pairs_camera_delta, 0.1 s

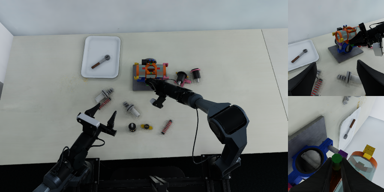R 24 -66 967, -71 -32 62, -55 -29 -78, 14. L -151 57 809, 43 -74 52, 90 42 -14, 73. Camera 993, 1 -34 -94

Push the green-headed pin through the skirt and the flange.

R: grip=-14 | L: position x=+0 y=+0 z=+0 rotation rx=-0.1 ry=+0.0 rz=+0.0 grip=+1
